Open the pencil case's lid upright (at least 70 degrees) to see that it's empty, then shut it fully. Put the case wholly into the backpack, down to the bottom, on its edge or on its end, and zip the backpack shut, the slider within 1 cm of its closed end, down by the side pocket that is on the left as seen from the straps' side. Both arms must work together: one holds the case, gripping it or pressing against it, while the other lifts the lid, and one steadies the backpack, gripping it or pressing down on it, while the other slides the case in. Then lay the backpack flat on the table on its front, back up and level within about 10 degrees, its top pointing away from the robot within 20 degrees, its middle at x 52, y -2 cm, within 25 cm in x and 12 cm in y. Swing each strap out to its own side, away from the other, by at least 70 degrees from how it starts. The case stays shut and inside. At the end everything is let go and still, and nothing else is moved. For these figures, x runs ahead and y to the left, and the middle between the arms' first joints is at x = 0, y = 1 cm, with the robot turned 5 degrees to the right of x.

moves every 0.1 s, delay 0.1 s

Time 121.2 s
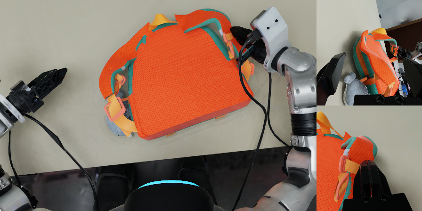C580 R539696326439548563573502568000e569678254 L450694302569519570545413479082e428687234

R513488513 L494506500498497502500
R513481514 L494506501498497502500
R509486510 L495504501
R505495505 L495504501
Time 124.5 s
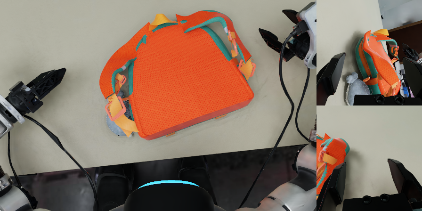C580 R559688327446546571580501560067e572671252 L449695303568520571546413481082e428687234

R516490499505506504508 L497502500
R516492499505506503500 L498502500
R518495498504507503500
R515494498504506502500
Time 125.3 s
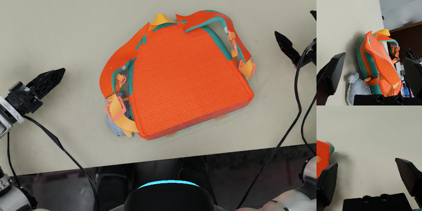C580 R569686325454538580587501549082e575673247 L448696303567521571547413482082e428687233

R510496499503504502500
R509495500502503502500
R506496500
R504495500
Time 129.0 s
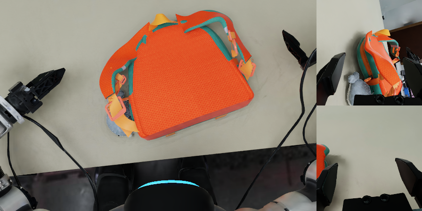C580 R572685325457535583589502546082e576673246 L448696303567521571547414482082e428687233

hold
hold
hold
hold
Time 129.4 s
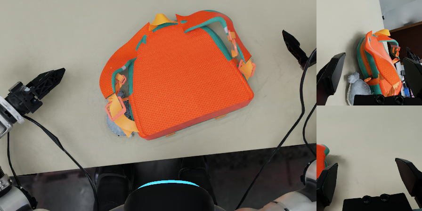C580 R572685325457535583589502546082e576673246 L448696303567521571547414482082e428687233

done
